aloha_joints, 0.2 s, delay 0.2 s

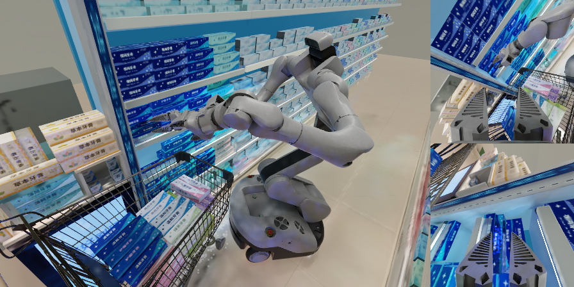R joints -16 6 -47 -79 -79 -64 32, 778 -42 990, 95 -19 -25, 20 -23 95, 48. L joints 13 76 17 -96 -26 -6 -69, 605 247 1116, 49 -67 -56, -75 1 -66, 88. Base. Camera 558 938 1527, -9 -82 -56, -99 11 0
[0.221, 1.328, 0.299, -1.672, -0.446, -0.100, -1.205, 0.73, -0.272, 0.104, -0.820, -1.386, -1.382, -1.119, 0.554, 0.40, 0.000, 0.000, 0.000]

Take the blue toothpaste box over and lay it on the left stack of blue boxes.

[0.221, 1.328, 0.299, -1.672, -0.446, -0.100, -1.205, 0.74, -0.391, 0.040, -0.853, -1.572, -1.545, -1.077, 0.655, 0.42, 0.000, 0.000, 0.000]
